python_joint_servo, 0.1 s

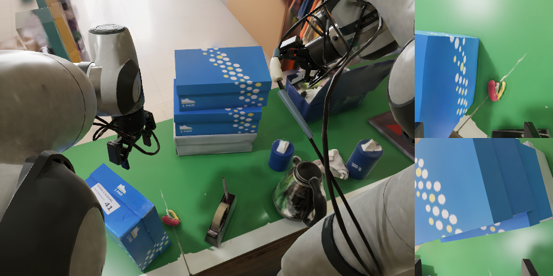R joints 13 -12 -47 -134 41 125 -20, 491 -412 412, 45 48 -75, -45 -60 -66, 89. L joints 12 -6 -36 -133 -4 122 -61, 421 46 329, -10 4 -99, 62 -78 -10, 89. Camera -97 58 1003, 58 -24 -78, -38 -93 0
right.servo_j([0.229, -0.213, -0.819, -2.342, 0.712, 2.186, -0.356])
right.gripper.move(0.089)
left.servo_j([0.209, -0.104, -0.626, -2.328, -0.078, 2.130, -1.057])
left.gripper.move(0.089)

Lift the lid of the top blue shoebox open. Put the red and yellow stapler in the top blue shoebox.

right.servo_j([0.252, -0.048, -0.935, -2.259, 0.932, 2.001, -0.525])
right.gripper.move(0.084)
left.servo_j([0.185, 0.084, -0.678, -2.235, 0.051, 2.129, -1.309])
